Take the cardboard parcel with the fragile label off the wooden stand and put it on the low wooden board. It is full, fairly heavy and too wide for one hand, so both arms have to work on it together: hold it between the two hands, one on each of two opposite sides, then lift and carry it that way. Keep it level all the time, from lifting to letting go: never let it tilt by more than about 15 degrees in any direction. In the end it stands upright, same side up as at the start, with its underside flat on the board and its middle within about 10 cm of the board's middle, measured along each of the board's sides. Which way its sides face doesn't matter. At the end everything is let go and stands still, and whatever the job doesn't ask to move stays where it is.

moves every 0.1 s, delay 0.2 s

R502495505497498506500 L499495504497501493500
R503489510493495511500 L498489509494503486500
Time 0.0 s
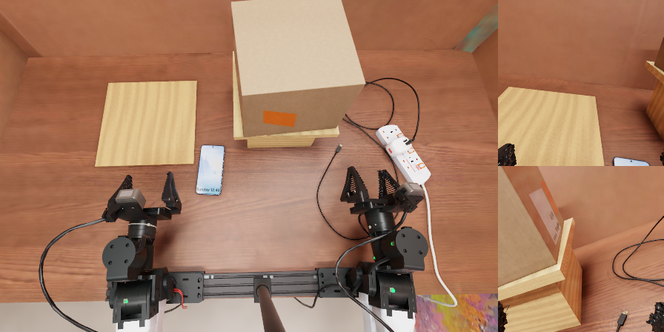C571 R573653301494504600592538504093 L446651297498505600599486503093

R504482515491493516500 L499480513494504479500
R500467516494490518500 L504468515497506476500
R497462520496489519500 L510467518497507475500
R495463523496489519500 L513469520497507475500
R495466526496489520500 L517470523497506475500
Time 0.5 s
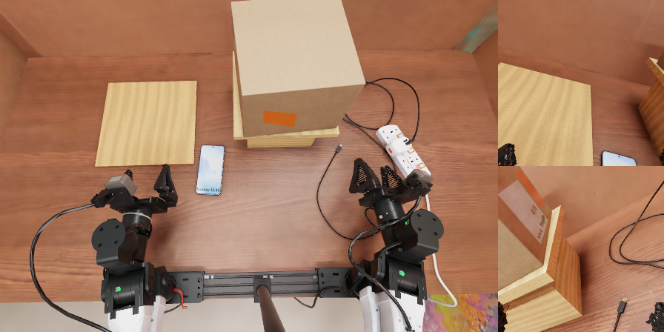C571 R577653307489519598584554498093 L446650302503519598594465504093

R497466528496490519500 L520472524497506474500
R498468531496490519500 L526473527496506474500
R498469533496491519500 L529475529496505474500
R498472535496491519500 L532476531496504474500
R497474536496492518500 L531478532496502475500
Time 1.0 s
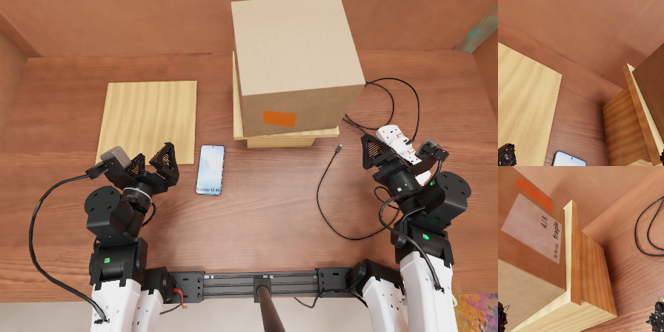C571 R577648318473528592567574497093 L454645312517527595579439503093

R498474526499494513500 L520480523498500481500
R496476526499494513500 L519483523497500481500
R494477529498494513500 L523480527498500481500
R495480527498494511500 L522481525499501483500
R493481528498494512500 L523485525497501482500
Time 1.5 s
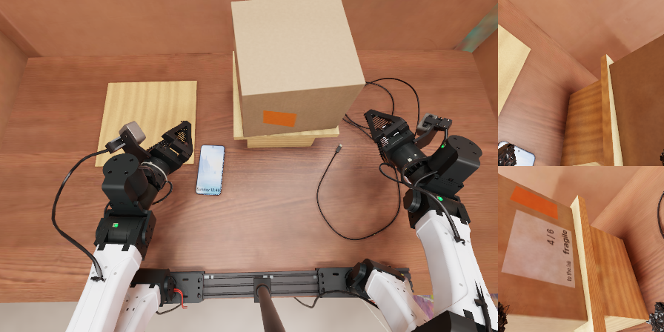C571 R577645330462531587551586492093 L465644323528531591562422508093

R489482530497493514500 L526484528497501481500
R489484527497493512500 L524484525498501483500
R488484528497493513500 L524486526497501481500
R486483531496492515500 L526485530496502479500
R487484526497493512500 L522485525497502483500
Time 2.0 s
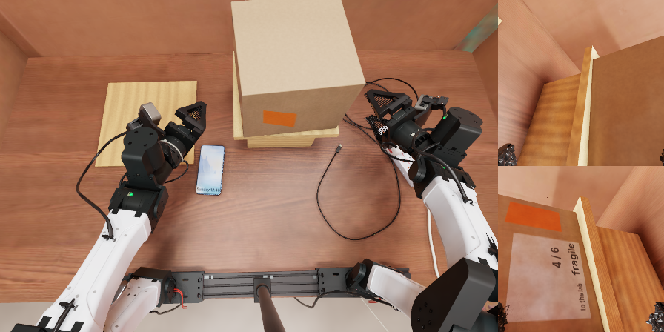C571 R575645340453531583537592487093 L474644333536532588545412514093

R486486526496493513500 L524487524497503481500
R484485526496493514500 L524485525497504480500
R486486523497493512500 L522486522497504483500
R486488520496494512500 L520488518496504483500
R487485519497494512500 L519486517498504484500
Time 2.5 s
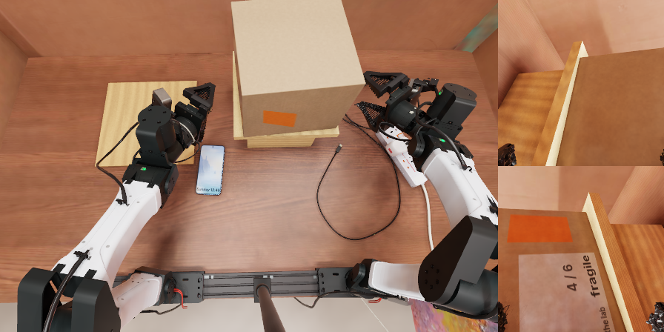C571 R572645350443529576522595479093 L481644343543531585526406522093

R486485519498494511500 L518485518498505484500
R488487515499494509500 L516488514498504487500
R489487513499494508500 L514487512499504488500
R489486513500495508500 L512486511500504488500
R489485512500495507500 L511487511500504489500
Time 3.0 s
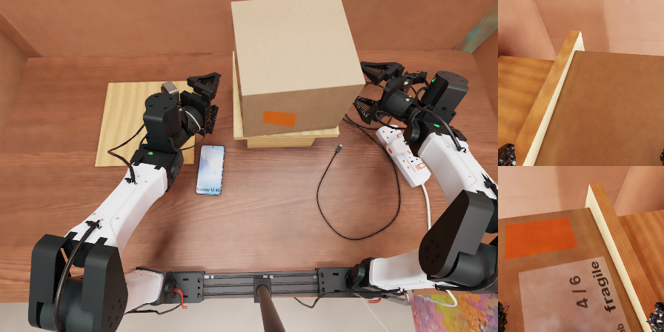C571 R569645356436527572510596473093 L485644349549528582511404527093

R489487512499495507500 L510488510499504489500
R490487512500495507500 L508488511499503489500
R490488511500495507500 L508487511500503490500
R492489508500496505500 L507488508500502493500
R493488506502496503500 L505488505501502495500
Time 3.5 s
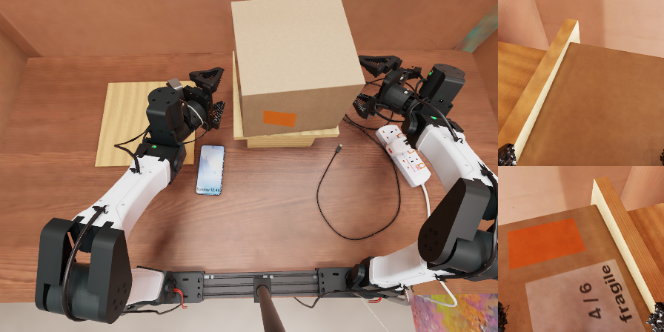C571 R567644359432524569503595470093 L488644352555525580501404530093

R494487505503497501500 L504487504502502497500
R494488505503497501500 L503488504502502498500
R495488505504497500500 L503488504503501498500
R495488505504497500500 L503489504503501498500
R496491504503498500500 L502492503
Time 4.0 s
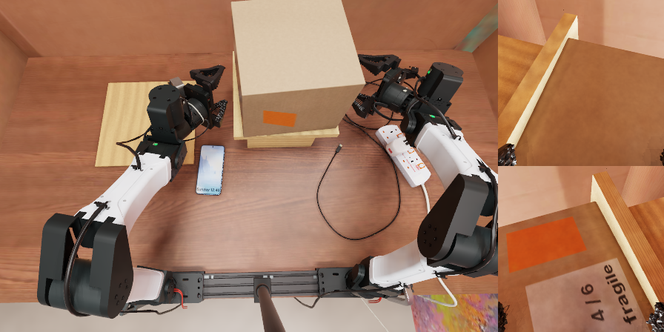C571 R566643360431523568501595468093 L489643352556524579498405530093

R497495502 L501495502
R499498501 L501497501
hold
hold
hold
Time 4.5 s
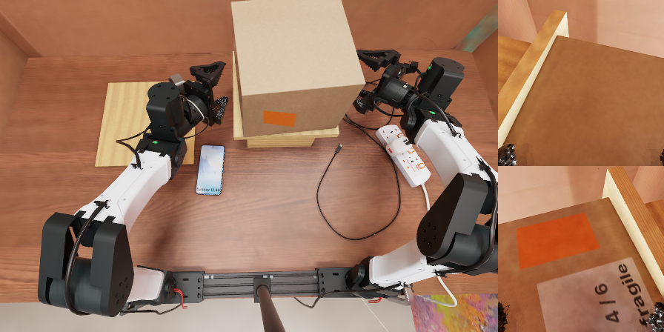C571 R565641360429521567501596471093 L489641353557522579497404529093

R491500500 L508500502
R482501500 L517500504
R477500498 L520498504
R481501497498502500500 L521496503
R491502496497503500500 L511496503
R494498494498504500500 L508495501
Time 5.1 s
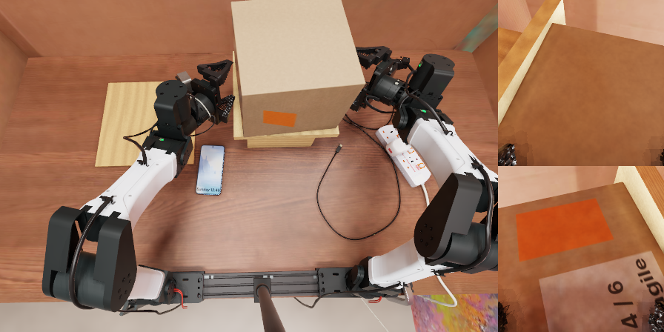C571 R557639361427520565502596473093 L495640354559521578497404528093

R491493491499503500500 L510492498
R489488489500502499500 L513488496501499501500
R487484488501501500500 L515484493
R487484488 L515484492503502500500
R487486487 L515484492503503500500
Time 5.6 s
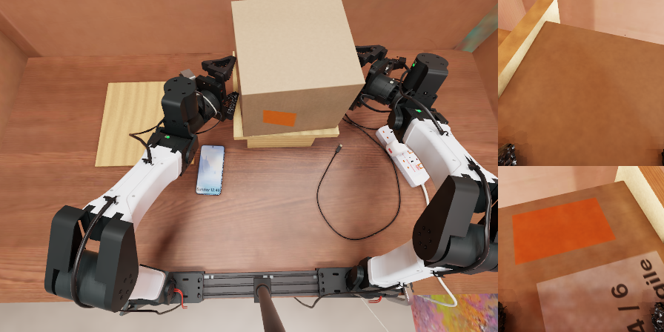C571 R557639362431521569501596472093 L496639355554523581497404529093

R487486486502498501500 L514485491503504500500
R487487486502497501500 L514484491503504499500
R488487486502497501500 L514485491503504499500
R488487486502497501500 L514485491503504499500
R488487486502496501500 L514485491503505499500
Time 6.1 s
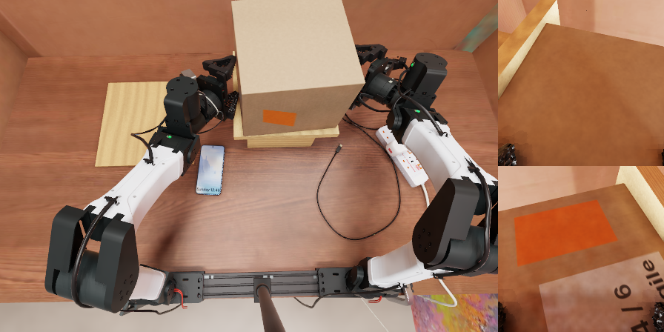C571 R557639362432522570501596471093 L496639356553523582497404529093

R487489488501494502500 L513485491503505499500
R487491491501494502500 L513486492503506499500
R488492492501494502500 L512486493503506499500
R489492493501494501500 L511486494503506498500
R489493494501494501500 L511487494503506498500
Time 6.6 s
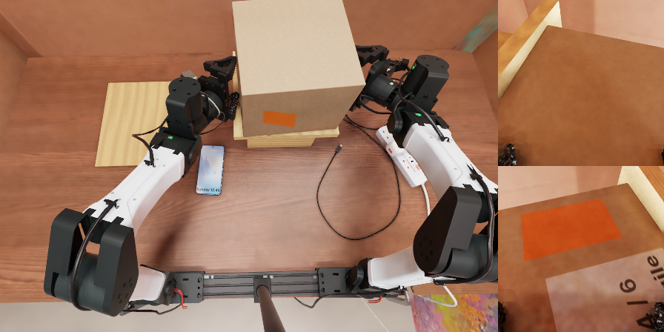C571 R557638361434522572501596472093 L496639355552524582497405530093

R489492494502494501500 L511487495504506498500
R489493494502494501500 L511487495504506498500
R490493494502494501500 L511487495503506498500
R490493495502494501500 L511487495503506499500
R489493495502494501500 L511487495504506498500
R489493495502494501500 L511487495504506498500
R489493494502494501500 L511487495503506499500
R490493494502494501500 L511487495503506498500
R490493495502494501500 L511487495504506498500
R487489494502494501500 L513484494504506498500
R486486493502494501500 L515480493504506499500
R486481493503494501500 L515475493505506499500
R486476494504494501500 L515470494506506498500
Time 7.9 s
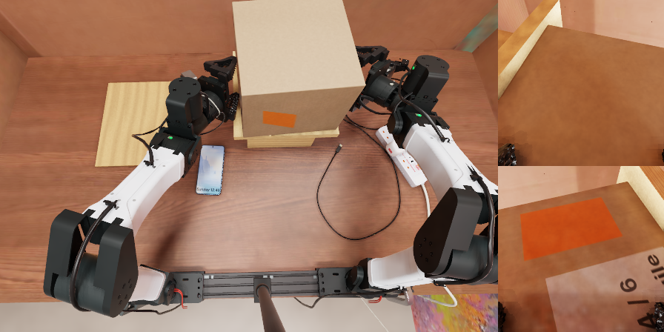C571 R557638360434522572501596471093 L496639355552525582498405530093

R488479496504494501500 L513475495506506498500
R489482497505494501500 L512478496506506498500
R490485498505494501500 L510481497506506498500
R491487498505494501500 L509484497506506498500
R493490499505494501500 L508486498506506498500
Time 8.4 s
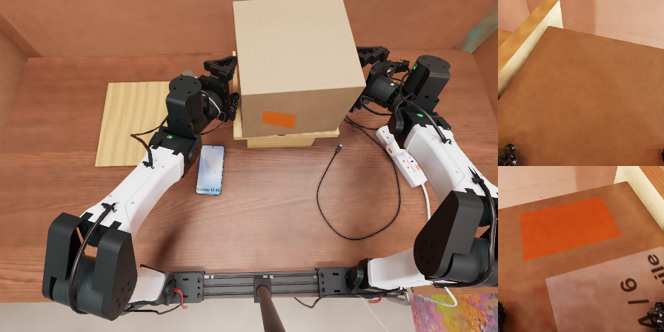C571 R557637360434523571501595470093 L496638354551526582498405531093

R493491499505494501500 L507488498506506498500
R493493498504494501500 L507489498505506498500
R493494498503494501500 L507491497504506498500
R493495498503494501500 L507492497504506498500
R492495498503494501500 L507492497504506498500
R493495498503494501500 L507492497504506499500
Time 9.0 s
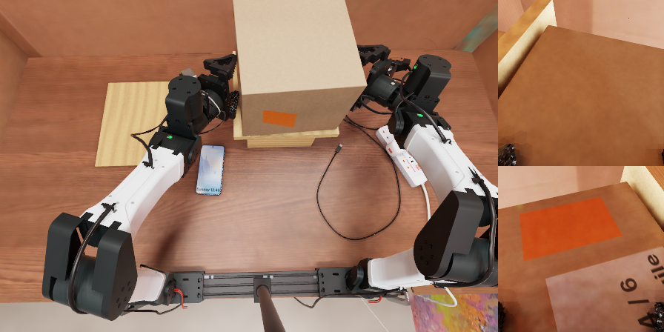C571 R557636360434522572501596472093 L496637355551524583498404529093

R493496497502494501500 L507493497503506499500
R493496497502494501500 L507493497503506499500
R492496498502494501500 L507493497504506499500
R493496497502494501500 L507493497504506498500
R493496497502494501500 L507493497503506499500
R493496498502494501500 L507493497503506499500
R493496498502494501500 L507493497503506499500
R493496498502494501500 L507493497503506498500
R486485495502494501500 L510482494503506498500
R479475493502494501500 L514472492503506499500
R465460492503494501500 L506456490504506498500
R452443491506494501500 L498438490507507497500
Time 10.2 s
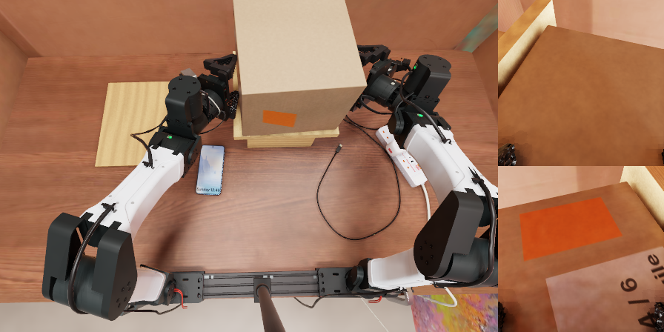C571 R557637360434523572500595469093 L496638354551527582498405532093

R455445494508492501500 L501442491509508496500
R450445493510491501500 L496444492511510496500
R447450493509491501500 L493451491510512496500
R440455492507492501500 L486455490508513496500
R450460493507491501500 L496458490508513496500
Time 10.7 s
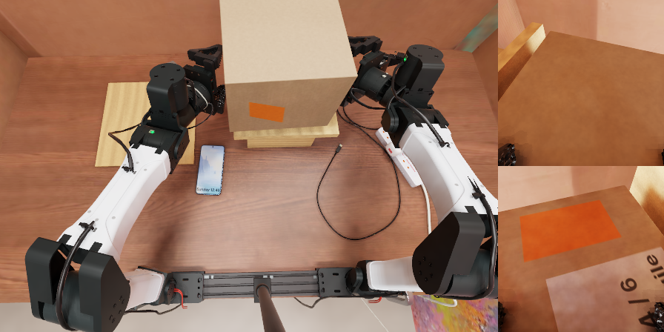C571 R547629359437525574500595468093 L486629354546528584498405533093

R451459492508492501500 L497458489509515495500
R449459493509494501500 L495458487509516495500
R440459492508495501500 L487458487509516496500
R451461493508494501500 L497460487509516496500
R452462494509495501500 L498461487510517496500
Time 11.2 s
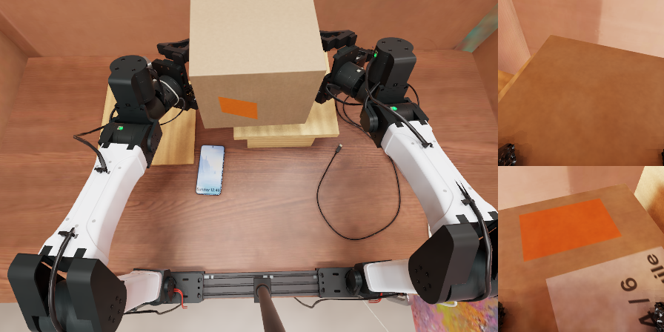C571 R532625359438527574501594467093 L471626355544529585497406534093

R450465495509496501500 L497463486509518496500
R441467495508497501500 L488466487508517496500
R451469496508495501500 L498469488508516496500
R452473498507496501500 L499473489507517496500
R449480500505498500500 L496479489506518496500
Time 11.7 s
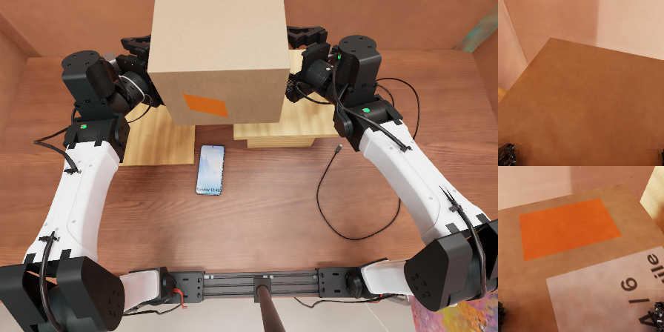C571 R517620357440525576501595470093 L456621355544526586497405530093

R440483501505498500500 L487483491505518496500
R450487503504497501500 L496487493504517496500
R451492503503498501500 L498492494503518496500
R448494504503499500500 L495494493503518496500
R439492503504500500500 L486494493504518496500
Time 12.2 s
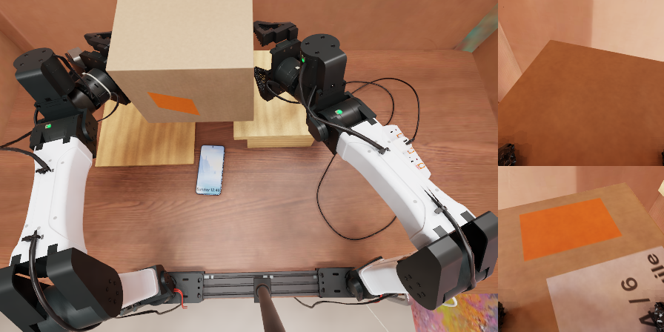C571 R505617356442524578502596471093 L444619354545524586496404528094

R449491502504498501500 L496492492504517496500
R451492502504499501500 L497494492504518496500
R449493503504500501500 L496495492504518496500
R440494503504500501500 L487496493504518496500
R449494501504498501500 L496497492504517496500
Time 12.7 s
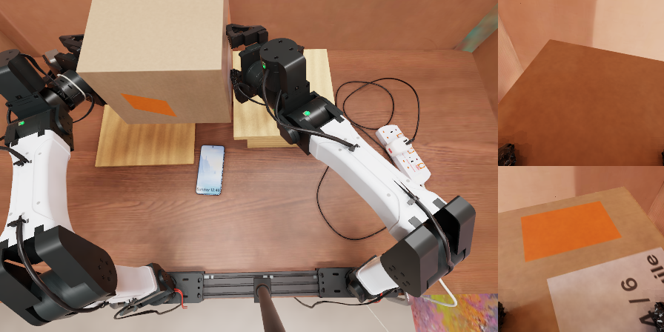C571 R491618356447525581502596471093 L430620355547523585496404528094

R450495501504498501500 L497499492504517496500
R449496501504499501500 L496500492504518496500
R441496501505500501500 L488501492505518496500
R449495498505498501500 L496500492505517496500
R450498498505498501500 L497504492506517496500
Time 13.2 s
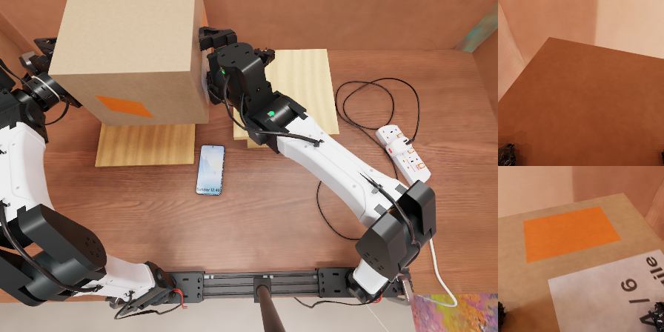C571 R476621356450527582502595470093 L415624355547525584497405530094

R450500499506498502500 L497506493506518495500
R444503500506499502500 L490508493507518495500
R451500497506497502500 L498506492507516495500
R453504496506497502500 L500511492507515495500
R455506496506497503500 L501513493507516495500
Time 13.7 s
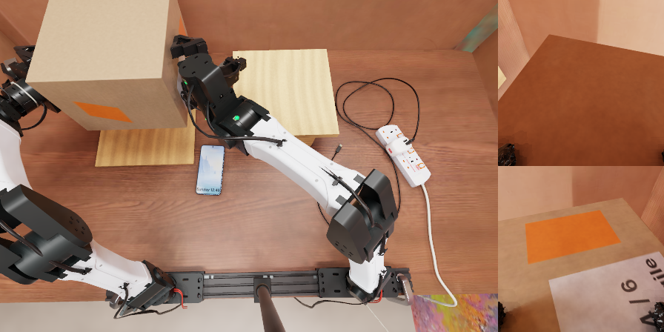C571 R463628356453528583503595469093 L402631354548527583497405532094

R450511497507497503500 L497517493508516495500
R456506495506496503500 L503513494508515495500
R459510494506495503500 L506519494508514494500
R462512494507495503500 L509520495509514494500
R462518495507495503500 L508525496510514494500
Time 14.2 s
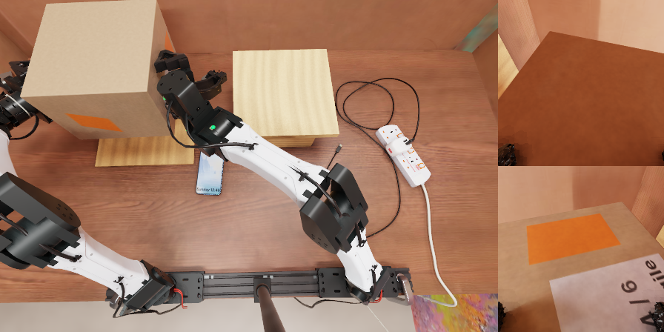C571 R455638356454530584504595468093 L393641353550529582498406534093

R465511492506495502500 L512520496509513494500
R469517490505495502500 L515526496509513494500
R471521490506495503500 L518530496509513494500
R472531490505494502500 L519540494508513493500
R474527489503494500500 L521540493505512491500
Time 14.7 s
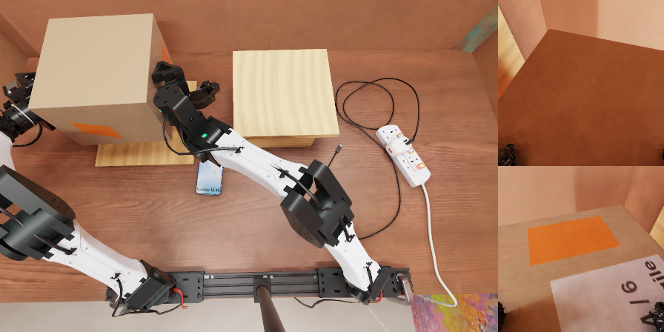C571 R450647358455526586501596472093 L389648354551526582501405530093

R475532489503494500500 L523546492504512491500
R476532489504494501500 L523545492505511492500
R476527489504494501500 L523538492505511492500
R477528488503494500500 L525543491504511490500
R478529488504494500500 L525544491504511491500
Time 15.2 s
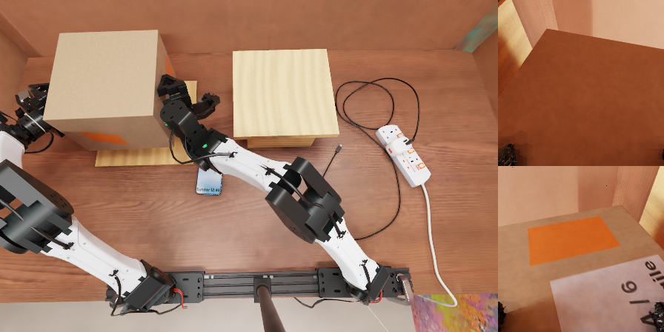C571 R449662358455526586501596472093 L388662354552526581502404529093

R478527488504494500500 L525541490504510490500
R479525488504494500500 L524540490503510490500
R480521488504494500500 L524536489502510490500
R481518489504494500500 L524533489503510490500
R482516490504494500500 L522530489504509491500
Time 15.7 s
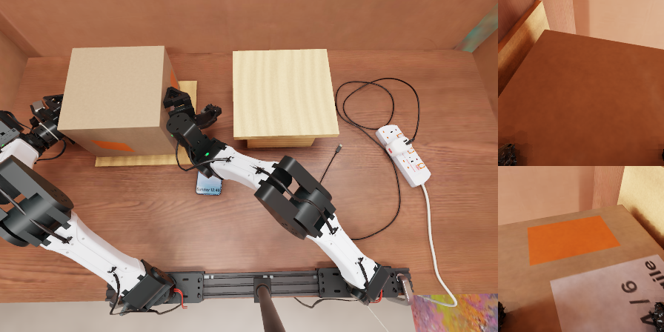C571 R449673357455526585501596471093 L388674354552526581503404529093

R484517490504494500500 L522529489503508490500
R487522490503494499500 L519532488501506490500
R489527490503494498500 L517534486499505489500
R496531491501494497500 L511534485498503489500
R502534492500495497500 L505533485497501489500
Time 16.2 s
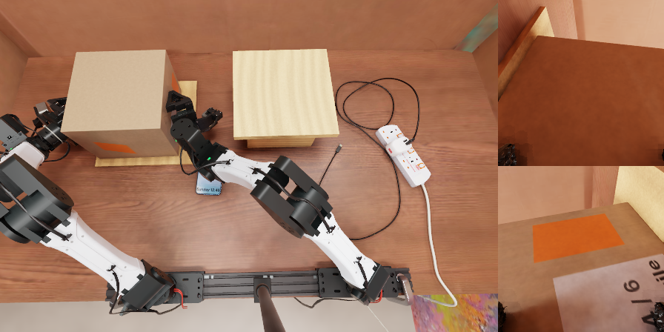C571 R449674357453521586498597475093 L387676355552522582506403523093

R508533493498496496500 L496529484496499489500
R514531495497496495500 L488523483495497490500
R516527497496497493500 L482518483495496491500
R517521501497499493500 L478514483496495493500
R520516506498502494500 L475511484496495494500
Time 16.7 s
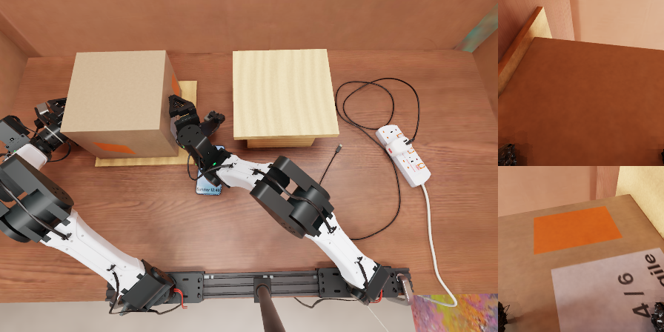C571 R450676353447518583497597477093 L387676355553520582503402522093

R521514510499504494500 L475515485495493495500
R522505513500506495500 L473511485494493496500
R523497515500507495500 L469508485493492496500
R523498517500508495500 L468510485494492498500
R523500519501509495500 L469517484495491500500
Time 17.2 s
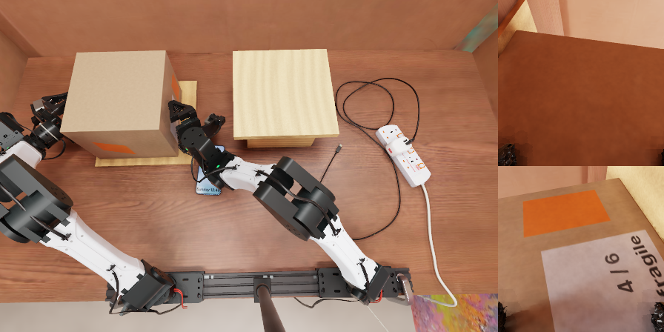C571 R450676350442521579500597474093 L387670355557516580498402521093

R523504520502510496500 L471525483494490500500
R523505520502510496500 L472527483493490499500
R524505520502510496500 L472527484493490499500
R524505521502510496500 L472527484493490499500
R523505520502510496500 L476527486493491499500
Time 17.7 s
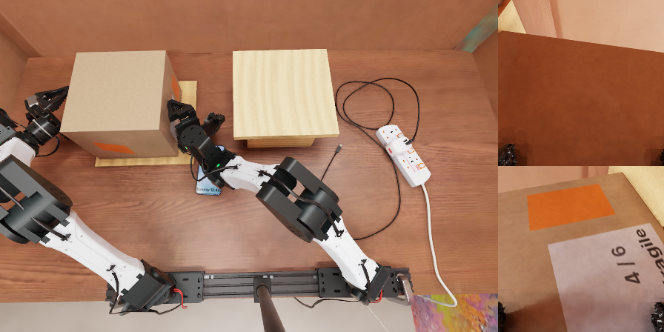C571 R449674349441521578500596474093 L385667355557515581499402519093

R520505517501509496500 L486526490494494499500
R519505516501508496500 L497523496495497498500
R516505513501507497500 L502519499496499498500
R510505508500505497500 L503514500497500498500
R504505502500502498500 L502507500
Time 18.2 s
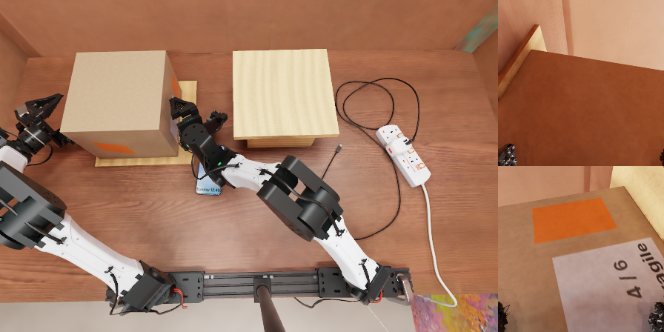C571 R453674353446521581501597475093 L378672352550520584498403524093

R501504500 L502502500
R499503499 L502499501
R499503499 L502499501
R499503499 L501499501
R499503499
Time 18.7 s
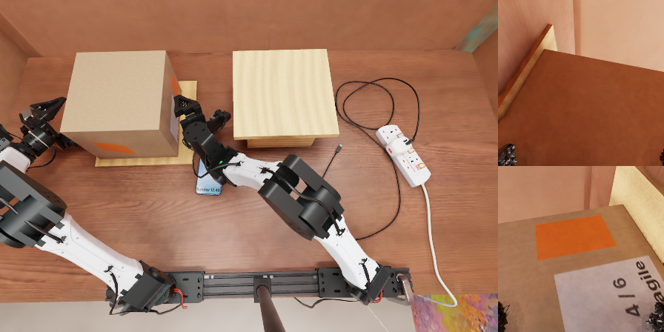C571 R454675354448522583502597475093 L379674351550521584497403526093

R499503499
R499503499
R499503499 L500498500
R499503499 L500498500
R499503499 L500497500
R499503499 L500497500
R498500493 L498495499501499500500
R497498487 L495492497
R496493474 L490487494501497500500
R494483464 L486481490500496499500
R491476468502501503500 L485480490500495499500
R491472466502501504500 L483473489501495500500
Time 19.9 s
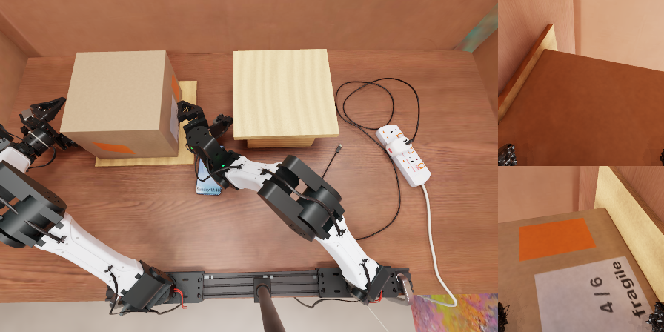C571 R456679348449526582506596473093 L378674351550521584497403526093

R497477464502502504500 L483465488502495501500
R500482461501503503500 L483459488502495502500
R499482458501502503500 L482451487503494503500
R500481457501502504500 L481445487504494505500
R501479458501503504500 L482443487504494504500
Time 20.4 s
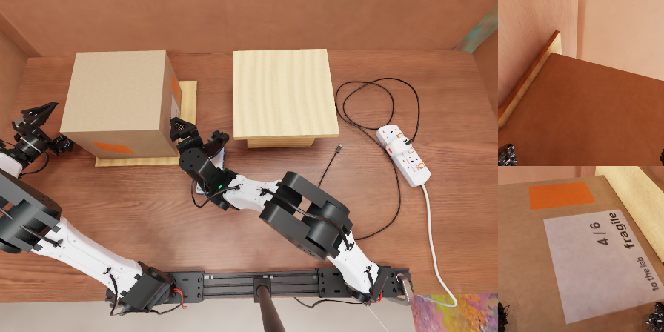C571 R454674332447525581506597475093 L373672346546521586492404528093

R502478462501503504500 L484444487503494504500
R502478467501503504500 L485446488503494504500
R503480473500503503500 L487448490503495504500
R503482479500503503500 L488452491503495504500
R503479478500503502500 L489448490502495504500
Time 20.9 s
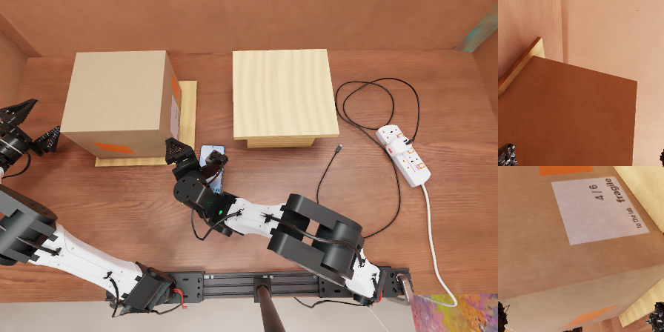C571 R454669317447523582504597476093 L369661342541520589491404526093

R503476475500503502500 L490443488502494504500
R502479480500502502500 L490448491503495506500
R501483489500502503500 L492457493503495506500
R503493496 L494468495502496505500
R503498497 L495476496501497504500
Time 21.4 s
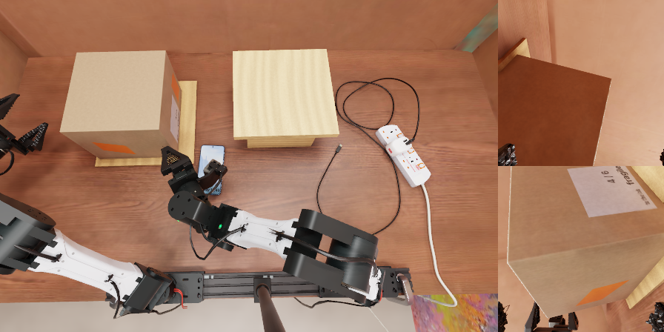C571 R454662310447521582502597476093 L367651340538520590490404525093

R502498497 L495477496501497504500
R501497497 L495476496502497504500
R500496497 L495477497502497504500
R499496497 L497482498502498503500
R499496498 L498492499
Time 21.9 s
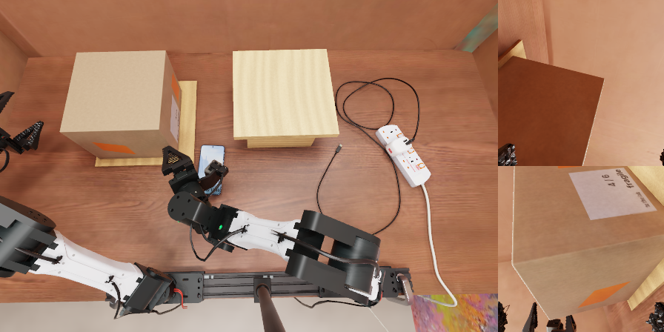C571 R455662310449522583502597476093 L366647339536520591491404525093

R499498499
L499503501
L499503501
L499503501
L499503500
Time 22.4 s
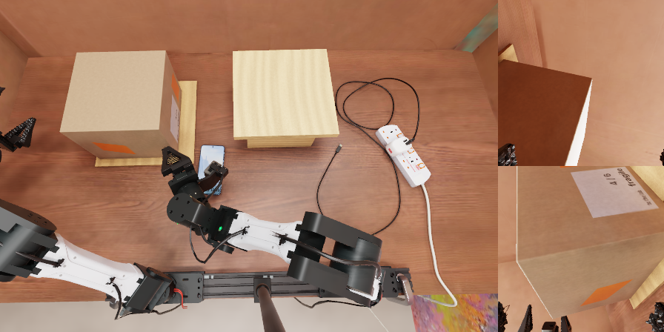C571 R455662310449522583502597476093 L365644339535520592492403524093

L500503500
L500503500
L500503500
L500503500
L500503500
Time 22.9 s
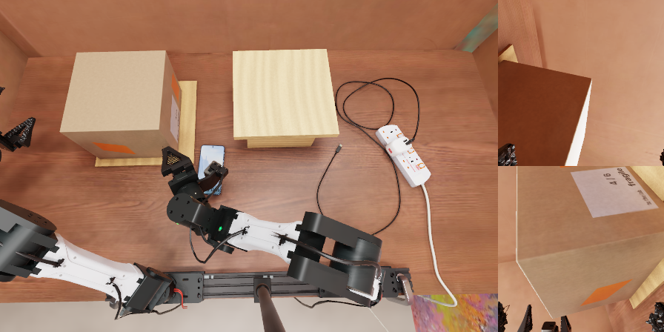C571 R455662310449522583502597476093 L365644339535520592493403524093

L500503500
L500503500
L500503500
L500503500
L500503500
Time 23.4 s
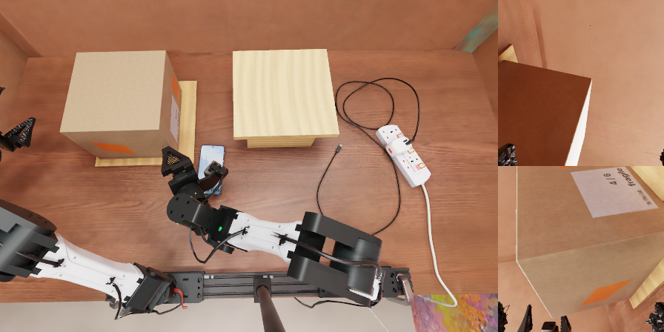C571 R455662310449522583502597476093 L365644339535520592493403524093

L500503500
L500503500
L500503500
L500503500
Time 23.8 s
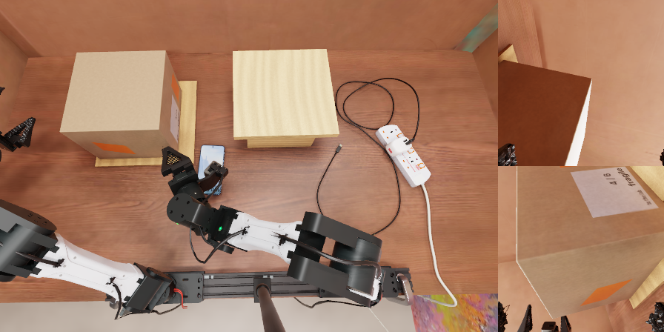C571 R455662310449522583502597476093 L365644339535520592493403524093

L500503500
done
